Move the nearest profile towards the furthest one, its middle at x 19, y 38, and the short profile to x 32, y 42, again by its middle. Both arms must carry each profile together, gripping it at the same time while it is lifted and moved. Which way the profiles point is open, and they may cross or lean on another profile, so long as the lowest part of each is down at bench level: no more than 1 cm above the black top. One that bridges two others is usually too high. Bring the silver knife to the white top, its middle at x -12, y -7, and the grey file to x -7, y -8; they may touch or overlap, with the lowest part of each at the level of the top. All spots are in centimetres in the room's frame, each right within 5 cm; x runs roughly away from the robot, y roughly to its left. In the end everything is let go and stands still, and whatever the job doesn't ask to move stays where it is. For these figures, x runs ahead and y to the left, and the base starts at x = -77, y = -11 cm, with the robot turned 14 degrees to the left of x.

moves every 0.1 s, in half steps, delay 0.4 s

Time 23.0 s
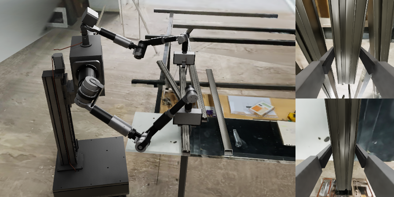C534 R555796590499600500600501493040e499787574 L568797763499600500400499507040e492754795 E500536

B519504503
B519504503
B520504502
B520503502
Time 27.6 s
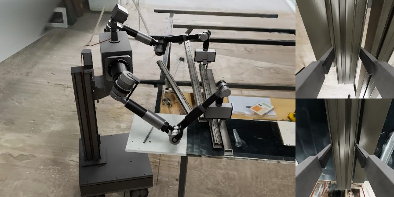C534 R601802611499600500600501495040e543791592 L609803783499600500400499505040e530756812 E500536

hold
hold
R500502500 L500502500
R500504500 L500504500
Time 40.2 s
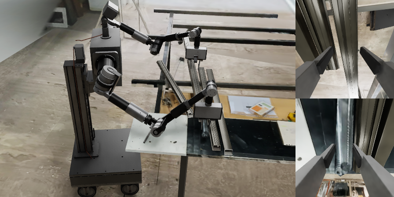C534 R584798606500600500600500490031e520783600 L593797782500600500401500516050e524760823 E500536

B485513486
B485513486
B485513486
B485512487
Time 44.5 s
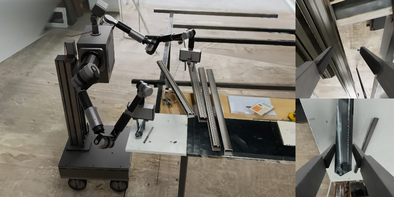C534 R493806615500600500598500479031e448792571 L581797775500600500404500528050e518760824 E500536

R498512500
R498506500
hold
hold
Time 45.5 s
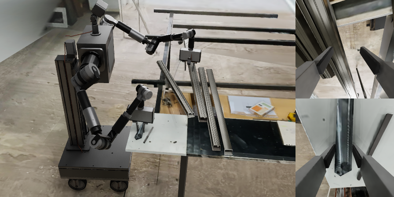C534 R492811616500600500598500478031e444794570 L581797774500600499404500528050e518759825 E500536

L500502506
L498504506
L494506500
L496504500
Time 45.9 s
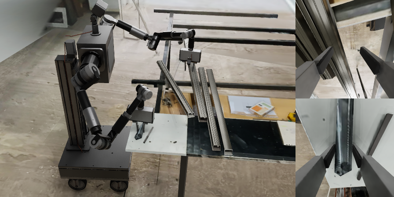C534 R492811616500600500598500478031e444794570 L581796774500600499404501529050e521752832 E500536

hold
hold
hold
hold
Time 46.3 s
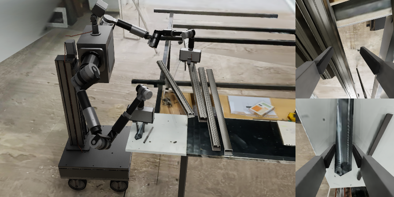C534 R492811616500600500598500478031e444794570 L581797774500600499404500528050e522749835 E500536

R500500500500502500517 L500500500500498500522
R500500500500502500517 L500500500500500500522
R500498500500500500505 L500500500500500500506
hold
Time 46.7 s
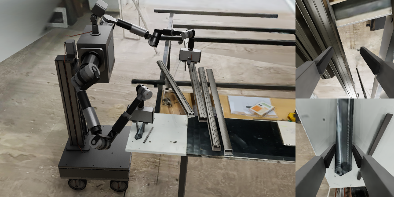C534 R492811616500600500598500478031e444794570 L581797774500600500404500528050e522747836 E500536

hold
hold
R500484500 L494500504
R500468500 L487500511
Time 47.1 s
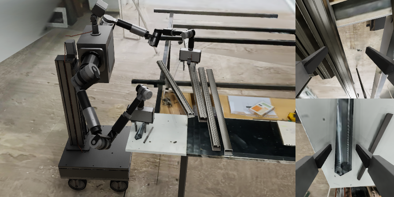C534 R492811616500600500598500478048e444793571 L581797774500600500404500527072e522747836 E500536

R533462524 L475498519500498500500e491542511
R561462547500498500500 L465500528500496502500e487556517
R586468567502490500500 L450504533498490502500
R600476576502486498500e607472558 L440502543500484500500
R605480580500482498500e602466560 L435502552500478500500
R605480580500478500500 L431502554500474500500
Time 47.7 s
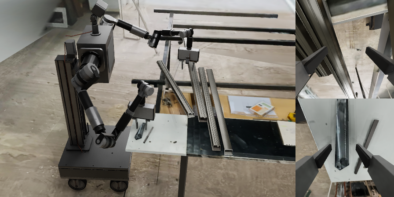C534 R495805618499600499598501478048e452792574 L577796777500600500404500526072e521752839 E500536

R603482582500474500500 L431504556500470500500e468560544
R603484580500474500500 L431502556500468500500e466558540
R603486580500474500500 L429502552498470500500
R603490580500474500500e565468593 L429502554500472500500
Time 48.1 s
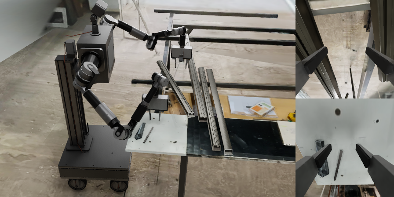C534 R516801633499600500599501489048e474787587 L564796787500600500401500512072e517762849 E500536

R603492580500478500500e560472601 L433504552500478500500
R601494587502480500500 L437502548500482500500
R590494575500484500500 L448502539500488500500
R582494566498490500500e529488635 L458502532500494500500
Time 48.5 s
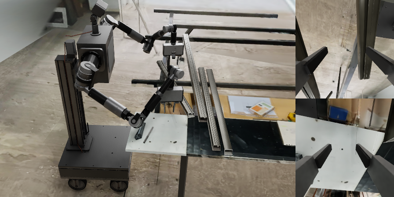C534 R539798650499600500600501508048e490779601 L549796799500600500401500489072e510773858 E500536

R555496555e516496613 L471502524
R530496542 L483500515
R513498519 L492500506
R502498508
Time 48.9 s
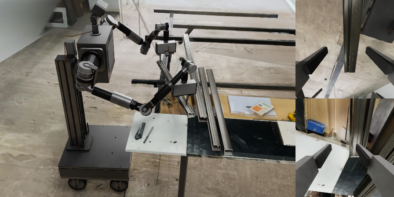C534 R560797665501600499598500521048e501773622 L537796808500600500403500477072e504779865 E500536

hold
hold
hold
hold
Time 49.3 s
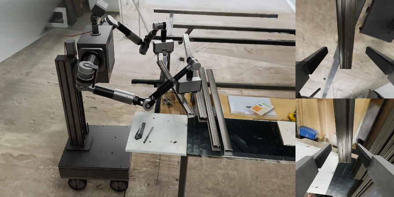C534 R566798672499600500598501522048e503772636 L534796811500600500403500476072e502780868 E500536

R504512494500498502524 L502512494
R505524486500498502524 L503524486
R505538488500500500506 L503538486498500500500
R504548492e482534509 L502548492
R500542496e483532517 L498542498
R496532502 L498532500
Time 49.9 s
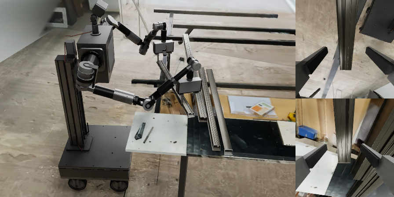C534 R567798671499600500597501523069e503773636 L534798810500600500403500476072e501781868 E500536

R498520502 L500522500
R498514500 L500514500
R500508500 L500506500
Re497506510
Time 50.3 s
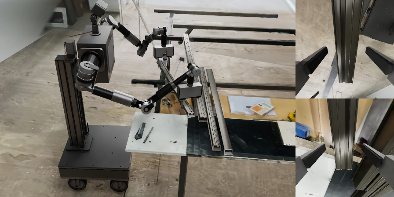C534 R568807669499600500597501523072e500777637 L534806808500600499403500476072e498785869 E500536

Re499504510
hold
hold
hold
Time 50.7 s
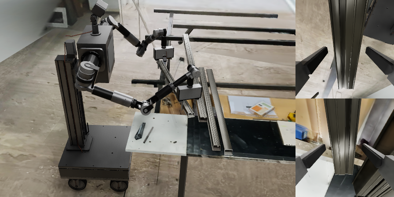C534 R568809669500600500597501523072e499779637 L534808808500600499403500476072e497786869 E500536

hold
hold
R500498500500498500460 L500500500500500500460
R500498500500498500460 L500500500500500500460
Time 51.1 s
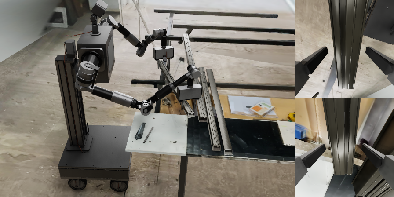C534 R568809669500600500597500523072e499779638 L534809808500600499403500476072e497786869 E500536

R500500500500500500460 L500500500500500500460
R500500500500500500461 L500500500500500500461
R500500500500500500461 L498500500500500500461
R500500500500500500461 L500500500500500500461
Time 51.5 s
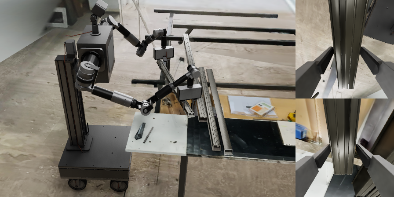C534 R568809669500600500597500523048e499779638 L534809808500600499403500476048e497786869 E500536

R500486500 L500486500
R500472500 L500472500
R503446490 L510446491
R507424480 L517424481
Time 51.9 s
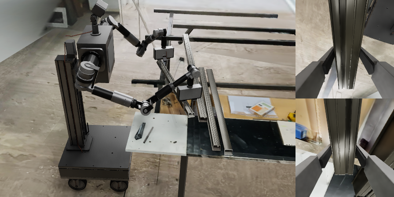C534 R568809669500600500597500524040e499779638 L534809808500600499403500476040e497786869 E500536

R511448437502510500490e509478479 L559448445500510498490
R511482397502518500490e498500458 L597482413500518500490
R496498386500524500490 L615494402500522500490
R486500385500528500490 L623494399500526500490
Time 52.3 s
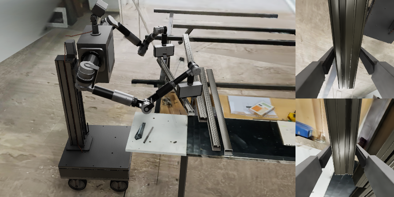C534 R568802668499600500597502523040e501776637 L535801807499600500403499477040e501782866 E500536

R486502389500528500490 L625494395500528500490
R488502390500526500490 L623494393500526498490
R501500406500518500490 L597492403500518498490
R512500419500512500490 L574492414500512500490
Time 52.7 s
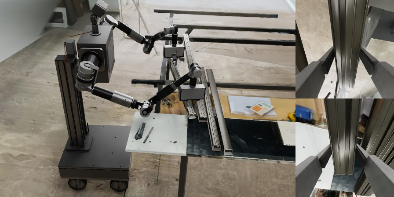C534 R568797648499600500600501509040e501774629 L555797790499600499400499491040e512770851 E500536

R515500443500506500490 L547494439
R514498463e504492498 L524492459e499474442
R507498484e502498508 L509496481e496496470
L500496492
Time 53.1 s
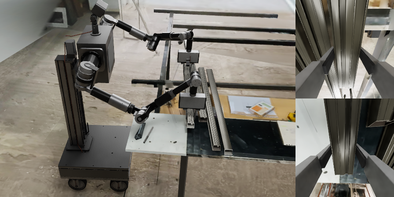C534 R567797627499600500600501492040e498776617 L579798769499600500400499508040e520754830 E500536

hold
hold
hold
B504499501
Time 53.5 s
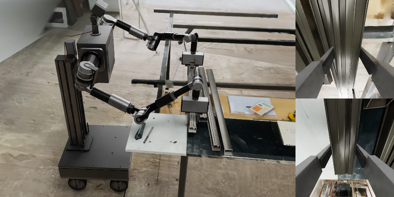C534 R569797619499600500599501490040e498774615 L583797762499600500401499510040e521748818 E500536

B509498501
B513497502
B517496502
B518495502
B519495503
B519495503
B519495503
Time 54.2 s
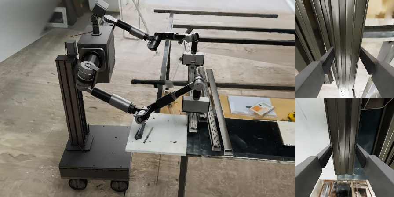C534 R571797620499600500599501490040e500774615 L585797762499600500401499510040e522748818 E500536

B519495502
B519495502
B519495502
B519495502
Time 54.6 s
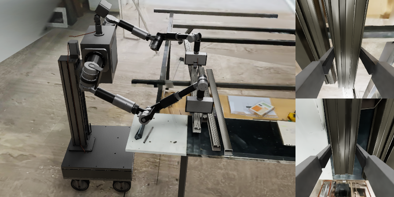C534 R575797619499600500600501491040e504774614 L589797761499600500400499509040e526748818 E500536

B519495503
B519494503
B519494502
B519494502
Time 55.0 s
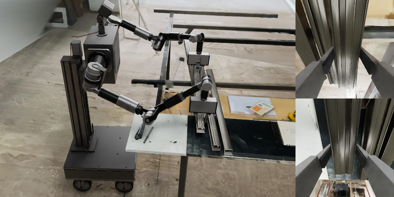C534 R580797619499600500600501491040e510774613 L593797761499600500400499509040e530748817 E500536

B519495502
B519495503
B519495503
B519495503
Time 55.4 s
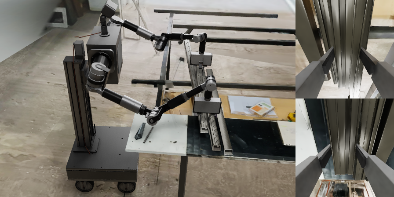C534 R586797618499600500600501491040e516774612 L599797760499600500400499509040e535748816 E500536

B519495502
B519495502
B519495502
B519494502
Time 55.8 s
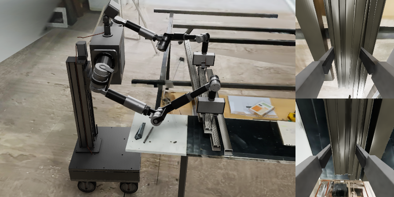C534 R592797617499600500600501492040e521774611 L603797760499600500400499508040e539748815 E500536

B519494503
B519494503
B519495503
B519495503
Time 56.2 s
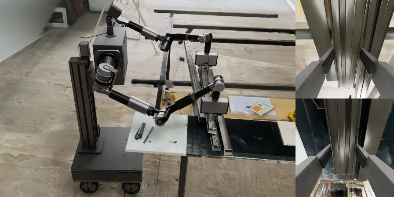C534 R597797617499600500600501492040e526774611 L608797759499600500400499508040e544748814 E500536

B519495502
B519495502
B519495502
B519495502
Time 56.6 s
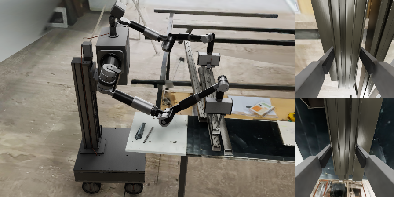C534 R602797616499600500600501493040e531774610 L612797759499600500400499507040e548748814 E500536

B519495503
B519494503
B519494503
B519494502
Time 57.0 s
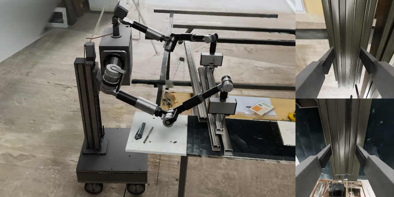C534 R607797616499600500600501493040e536774609 L616797758499600500400499507040e552748813 E500536

B519495502
B519495502
B519495502
B519495503
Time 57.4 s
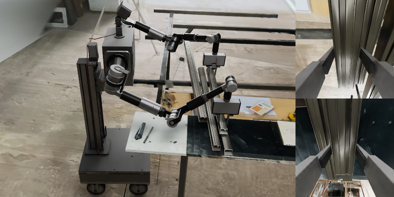C534 R613797615499600500600501494040e542774608 L622797758499600500400499506040e557748812 E500536

B519495503
B519495503
B519495502
B519494502
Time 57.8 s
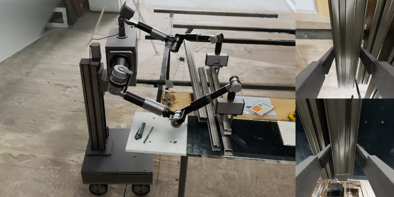C534 R617797615499600500600501494040e547774607 L626797758499600500400499506040e561748812 E500536

B519494502
B519494502
B519495503
B519495503
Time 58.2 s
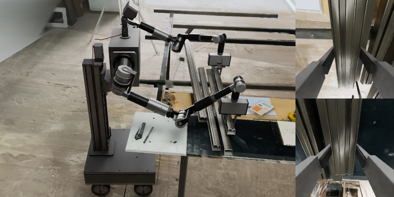C534 R622797615499600500600501495040e552774607 L630797757499600500400499505040e565748811 E500536

B519495503
B519495502
B514496502
B509497501
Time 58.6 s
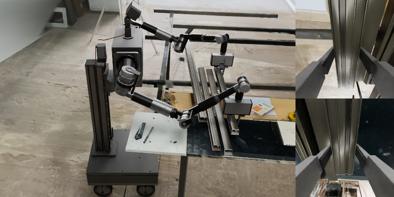C534 R628797614499600500600501495040e558774606 L635797757499600500400499505040e570748810 E500536

B505498501
hold
hold
hold
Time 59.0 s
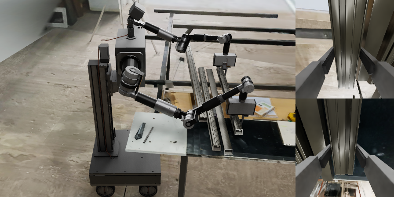C534 R633797614499600500600501495040e563774605 L640797757499600500400499504040e574748810 E500536

hold
R502512492 L504512492
R502524486 L506524486
R500536488500502500490 L504536488
R500544492 L504546492500502500490
R500536496 L500538496
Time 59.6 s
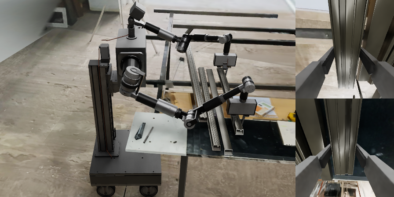C534 R634798614499600500600501496040e563774605 L641797756499600500400499504040e574748809 E500536

R498528500 L498528498
R498520500e494514514 L500520500
R500514500e496510516 L500516500
R500508502 L500508500
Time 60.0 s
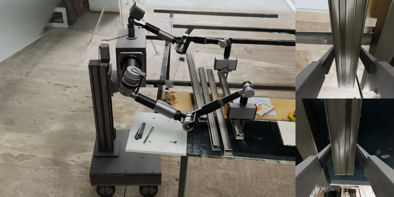C534 R635805612499600500600501495040e561778605 L642805754499600499400499505040e574750808 E500536

hold
hold
hold
R500500500500500500521 L500502500500500500521
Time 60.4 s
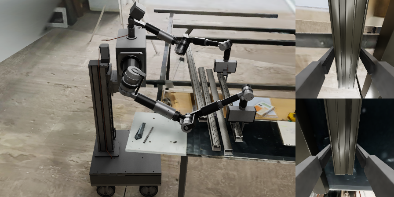C534 R635809611499600500600501495040e560780606 L642808754499600499400499505040e573752807 E500536

R500500500500500500521 L500500500500500500521
R500500500500502500514 L500500500500502500514
hold
hold
hold
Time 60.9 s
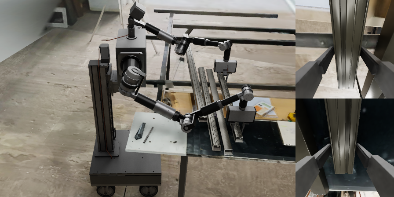C534 R635809611499600500600501495053e560780606 L642809754499600499400499504053e573752807 E500536

R500490500 L500490500
R500478500 L500480500
R500458500 L500456500
R500440500 L498438500
R482440500 L480442500
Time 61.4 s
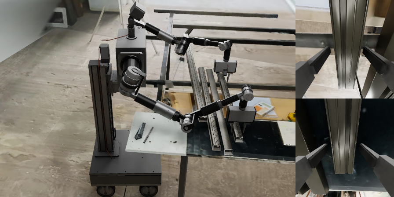C534 R634809611499600500600501495061e560780606 L642808754499600499400499505061e574751807 E500536

R462450500 L462452500
R466472500 L466472500
R476488500 L476488500
R488496500e496508510 L488496500
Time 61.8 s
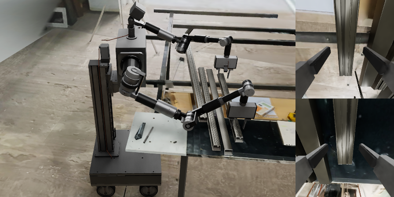C534 R634802612498600500600502495061e562776606 L642801754499600500400499505061e574748807 E500536

Re500504512 Le498510492
Le498508492
hold
hold
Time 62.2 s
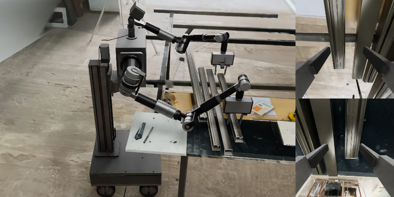C534 R627794612499600500600501495061e562777605 L635793754500600499400500505061e574750811 E500536

hold
hold
hold
hold
